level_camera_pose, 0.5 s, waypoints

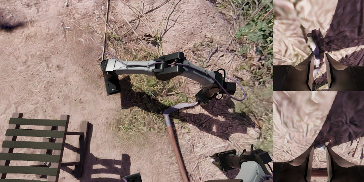R 417 858 -91, 0 100 2, 19 2 -98, 26. L 388 870 231, 21 98 -4, 56 -15 -82, 24. Camera 881, 0 95 32, 100 0 0
R604715227500600502519502402026 L597717308521598496556485418024

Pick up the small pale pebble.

R604717226500600501519501402012 L598717307523597495555483418011
